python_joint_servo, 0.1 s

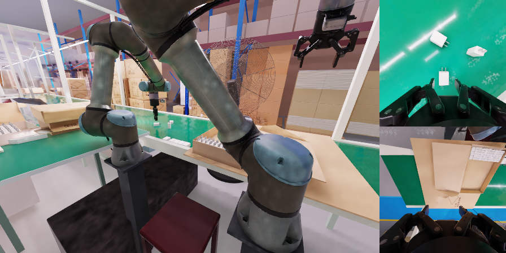R joints 44 -127 111 -95 -71 -42, 369 -370 422, 47 -1 -88, 0 100 -1, 87. L joints 109 -70 108 -125 -93 -123, 467 591 57, -5 -6 -100, -61 -79 8, 60. Camera -347 -287 380, 79 52 -32, 55 -84 -1
right.servo_j([0.770, -2.221, 1.936, -1.658, -1.242, -0.725])
right.gripper.move(0.087)
left.servo_j([1.897, -1.223, 1.887, -2.178, -1.615, -2.144])
left.gripper.move(0.060)

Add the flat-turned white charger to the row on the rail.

right.gripper.move(0.088)
left.servo_j([1.893, -1.215, 1.910, -2.219, -1.605, -2.149])
